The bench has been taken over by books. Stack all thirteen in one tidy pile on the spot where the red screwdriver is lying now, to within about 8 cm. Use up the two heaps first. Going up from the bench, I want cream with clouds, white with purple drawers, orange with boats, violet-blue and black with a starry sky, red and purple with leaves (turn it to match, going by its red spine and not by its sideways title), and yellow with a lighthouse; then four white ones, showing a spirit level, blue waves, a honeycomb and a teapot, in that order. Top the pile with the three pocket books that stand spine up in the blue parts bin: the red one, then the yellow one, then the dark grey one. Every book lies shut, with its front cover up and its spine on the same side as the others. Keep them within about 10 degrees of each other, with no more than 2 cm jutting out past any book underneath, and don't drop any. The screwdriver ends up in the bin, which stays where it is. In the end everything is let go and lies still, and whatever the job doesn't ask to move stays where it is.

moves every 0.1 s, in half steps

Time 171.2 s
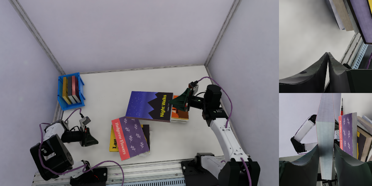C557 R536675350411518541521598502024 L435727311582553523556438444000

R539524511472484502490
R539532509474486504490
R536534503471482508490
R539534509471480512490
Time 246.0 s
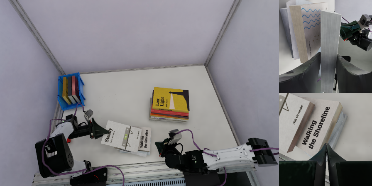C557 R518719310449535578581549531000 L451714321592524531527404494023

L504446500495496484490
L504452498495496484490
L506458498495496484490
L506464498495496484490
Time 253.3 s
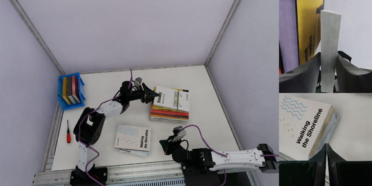C557 R524718312447538576582547534000 L524698370594515530514401505023

L496464526517486491490
L497468518515490493490
L497474510510494495490
L498482504506498496490
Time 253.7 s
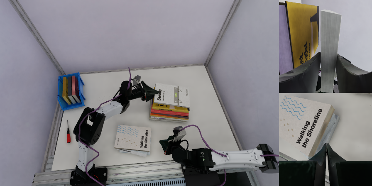C557 R524718312447538576582547534000 L524695373593511536511401500023

L498488500
L498492498
L498492498
L500494496
L500494496
L500496496
L498496496
L498496496
L500496496
L500496496
L500496496
L500498496
L500498498
L500498498
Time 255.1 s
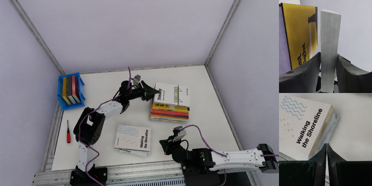C557 R524718312447538576582547534000 L524694373593510536511401499023

L498498498
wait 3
L501510492
L501522484500498500490
L501532486
L499542488
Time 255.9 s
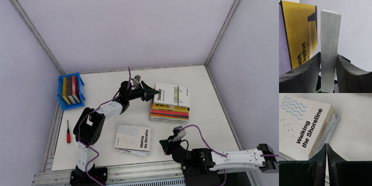C557 R524718312447538576582547534000 L523695372593509536510401499023

L501548490
L500552494
L502550494
L502550496
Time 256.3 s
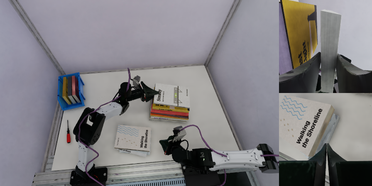C557 R524718312447538576582547534000 L523695372593507536509400496023

L502552496496496504522
L504554496494496504522
L502556496494496506521
L502566496489498507500
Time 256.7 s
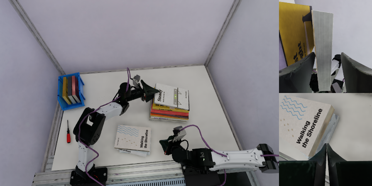C557 R524718312447538576582547534000 L523693371593504536506400494044

L502568498487498509500
L504560500489498509500
L504550502491498507500
L506536500497496520516
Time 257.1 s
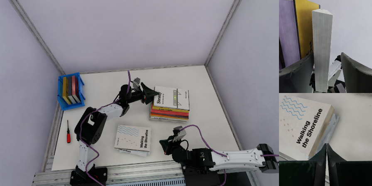C557 R524718312447538576582547534000 L523699371593507537509400497046

L506518500502496530516
L506510500505496540512
L506520500502494552500
L504518500502496556500
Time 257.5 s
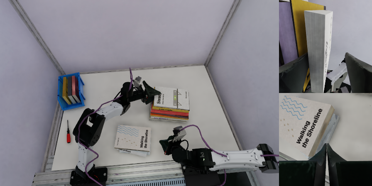C557 R524718312447538576582547534000 L525699371591518538521402494059

L502516498502496558500
L498512494502498558500
L493508491502500558500
L489506487500502558500
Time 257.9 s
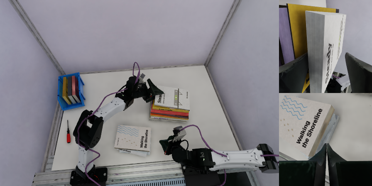C557 R524718312447538576582547534000 L527699373584537541543410492059

L485504487500502558500
L471504490499502544500
L458508495498502530500
L448518498495502520500
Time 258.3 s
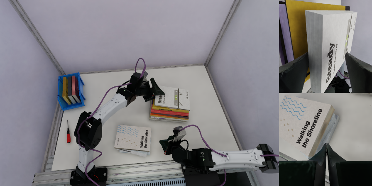C557 R524718312447538576582547534000 L527699371576551540559420491060

L444510500495502512500
L444498504497502508500
L436500503497500508500
L434486501497500508500
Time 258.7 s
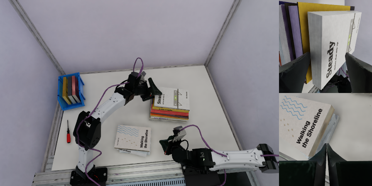C557 R524718312447538576582547534000 L523700372576552540560420490060

L434470495495500508500
L438454493496500506500
L447442488496504504500
L461442483498506502500
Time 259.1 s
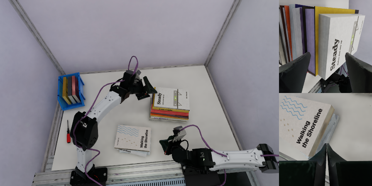C557 R524718312447538576582547534000 L516698374573554541562422493060

L473446482498506500500
L479460480498506500500
L481466481496506502500
L483468483498506500500
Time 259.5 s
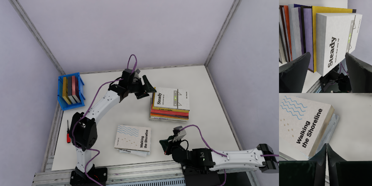C557 R524718312447538576582547534000 L515696374573554541562422492060

L483468485
L485472487
L487480489
L495490492
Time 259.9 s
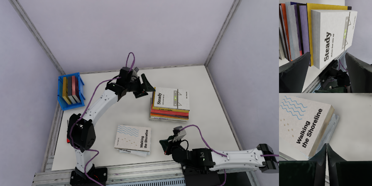C557 R524718312447538576582547534000 L513692373575553540561421490060

L498504494
L500510498
L502510500
L502508502
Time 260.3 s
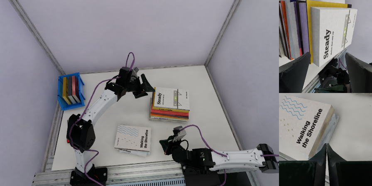C557 R524718312447538576582547534000 L513691372575554539561422491060

L502506502
L502506502
L502506502
L502506504
L500506504
L500506504
R492516505502508500500 L475508486500496500500
R483532513502516500500 L452508470502496500500
R483534513502516500500 L450508468
R485538513502518502500 L440500466506496498500
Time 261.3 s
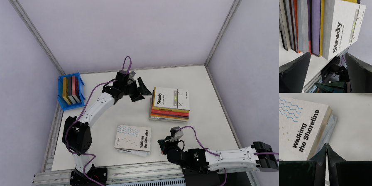C557 R521722314453539579585544529000 L507695368573556539563422494060

R487530515501520510500 L440498466512496497500
R487530519503524512500 L431518453510496499500
R493526516503518508500 L450514466508498499500
R497526512504514506500 L450510470510500499500
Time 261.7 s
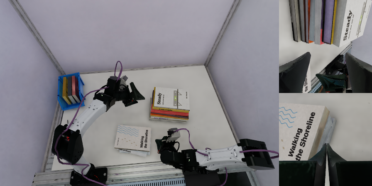C557 R519726316459538583586546522000 L497696362571556543563423495060

R497518510502512506500 L446512470510500499500
R495516510503512508500 L429526457508500501500
R499520508502510502500 L444518466506500500500
R500512506502506502500 L446512468508500499500
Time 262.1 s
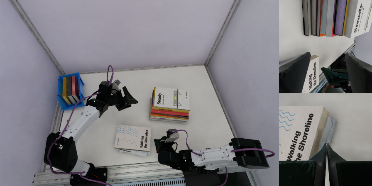C557 R518728317462537585586547518000 L487699358570555546564423495060

R498504504 L446514464508502499500
R496498504 L431528453
R498502504 L446520464
R498504504 L446518464
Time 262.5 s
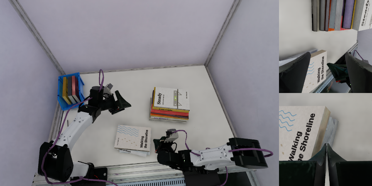C557 R516728317461537585585549518000 L477701354569554549564423494060

R496502504 L447524458502506498500
R492500503 L434534445
R492498503 L447526456
R492496505 L451528452496506496500
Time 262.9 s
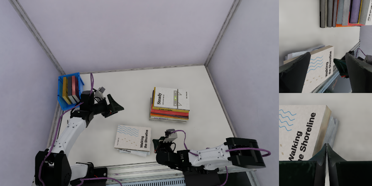C557 R515729317462537585586548518000 L467702350568552551564423493060

R492496505 L452538442494508494500
R490498505 L441550430491508491500
R492498503 L454540445490506493500
R492498503 L464540443491510491500
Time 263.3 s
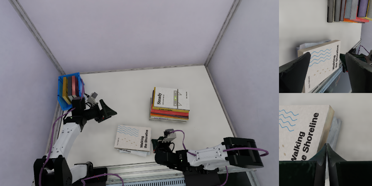C557 R514729317461537585585549518000 L458706345569551552562422494060

R492498503 L469548436491514487500
R490498503 L460564423489514483500
R492500503 L469552436489510485500
R492498503 L483550435491514483500
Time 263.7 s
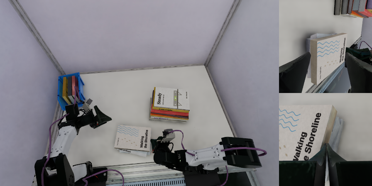C557 R513729317462537585586548518000 L450713338571549550559419495060

R490498503 L491556433493516479500
R486496503 L486572423490514475500
R486494503 L489562437487510479500
R484494503 L507562438490512477500
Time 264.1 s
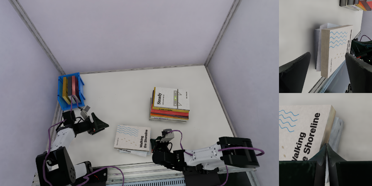C557 R512729318463537585586547517000 L446722332575546547554416496060

R482492501 L520562439494514473500
R478492500 L525576432492512469500
R474492500500498506500 L518556449494508475500
R472492500499498508500 L512524471501506484500
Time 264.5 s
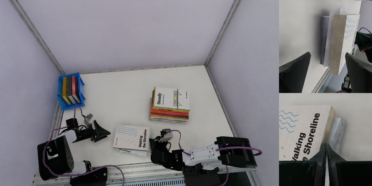C557 R510729318464537586587547517000 L448733324581542542546411499060

R470492500499498508500 L511498487509506489500
R466492500499498508500 L511494487505504488500
R464490499499498508500 L511494485501504488500
R464490499499496508500 L511496483497502488500
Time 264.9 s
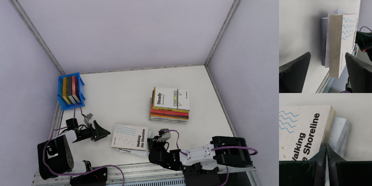C557 R508729319464536586586548517000 L448732325582539542545411493060

R464490497499496508500 L511498483495502490500
R464490497497496508500 L509502485493500491500
R462492497498496506500 L505502490494500496500
R462492497497496508500 L502500496
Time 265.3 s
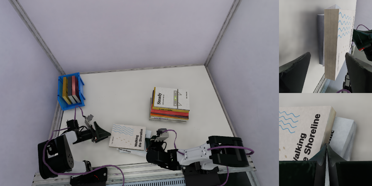C557 R504729319463535586586549516000 L449732323583536541542409494060

R470494496498496506500
R478496494498496506500
R484496495498494504500
R484496495498496504500
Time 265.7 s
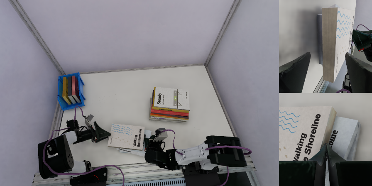C557 R503729319463535586585549516000 L449732323584536541542409495060

R492492493
R500488494498496502500
R506486494
R512484495500496498500
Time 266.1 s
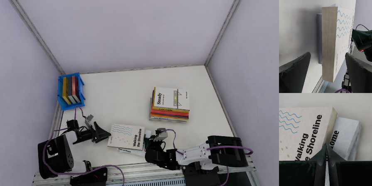C557 R503727319462535586585551517000 L449732323584536541542409496060

R518490495
R522496496501498492500
R526502496501498490500
R526508496499498488500
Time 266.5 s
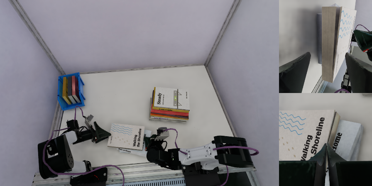C557 R503723319461533586583553517000 L449732323584536541541409496060

R524514498499498486500
R522520498499498486500
R520520497499498486500
R518520497499498488500
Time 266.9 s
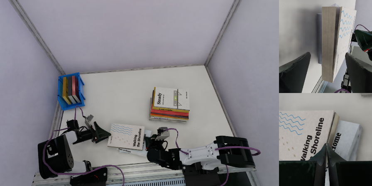C557 R504723319461534586583553517000 L449732323584536541541409496060

R518520497499498488500
R516516497501498490500
R514514497501498492500
R512510499500500494500
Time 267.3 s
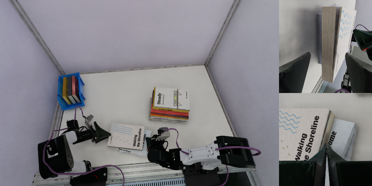C557 R506725319462535586585549517000 L449732323584536541541409496060

R506506498
hold
hold
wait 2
R523490490500496500500 L502498506
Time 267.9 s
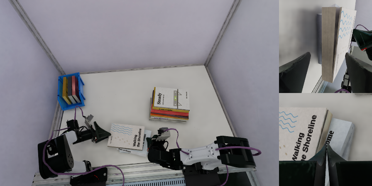C557 R507726319463536586586548517000 L449732323584536541541409496060

R547480481498492500500 L505498510500502500500
R572474475496486500500 L517500509
R580472474494484496500 L529502508
R576490475495484488500 L536506503
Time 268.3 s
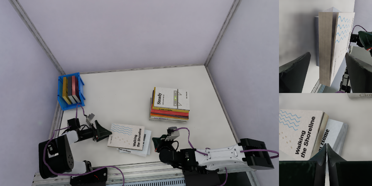C557 R516718316456534583581555520000 L452731324584536540541409496060

R580504476495480480500 L540508495
R588514476498474474500 L540506495
R588516478498474474500 L536506497
R561518486500480478500 L524504502
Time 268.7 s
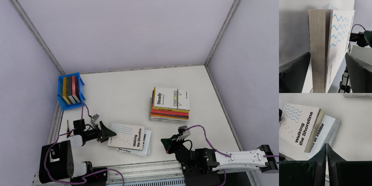C557 R527713313447533578577556528000 L458731323585536539541409496060

R535528491500488474500 L510504505504496502500
R515540491498492472500 L500494504502496494480
R506528494497494482500 L496484498501498486480
R500516494499494490500 L494476496500498476462
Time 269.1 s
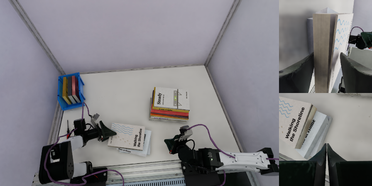C557 R530716313449538577582549530000 L458731324584536541540408498038

R498510496498496494500 L496466494500502468474
R498506498 L499460490501504464466
R500504500 L499462488501504464471
L499472488502504474473
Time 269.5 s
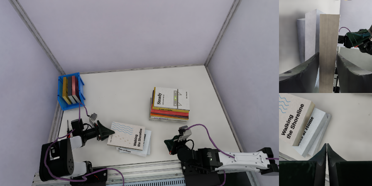C557 R530718312448540576582547531000 L457726325588524541526404500026

L501480488503504482474
L503472490505506488476
L503462490505504492477
L503452488505504492477
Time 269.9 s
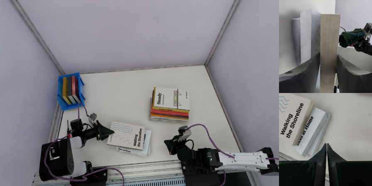C557 R530718312448540576582547532000 L457724324589521541524403499024

L503446490505504492490
L501450492501504492490
L500462494497506490490
L503464492497506490490
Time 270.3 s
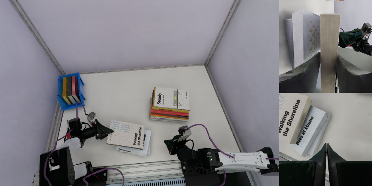C557 R530718312448540576582547532000 L457720324588522542525403498024

L503464492499506490490
L505460490501506490490
L505456492503508490490
L502454494503508490490
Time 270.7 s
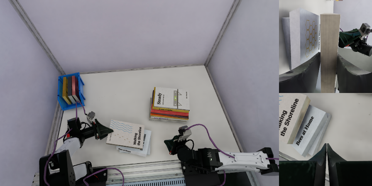C557 R530718312448540576582547532000 L457718324588522542525403500024

L502462494503508490490
L505468492503508490490
L505474490503506490490
L505474490505506490490
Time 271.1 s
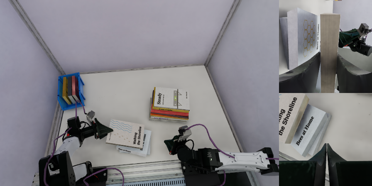C557 R530718312448540576582547532000 L457716324588523542525403500024

L505474492505506490490
L505474492503508488490
L505478492503508488490
L505480492503508490490
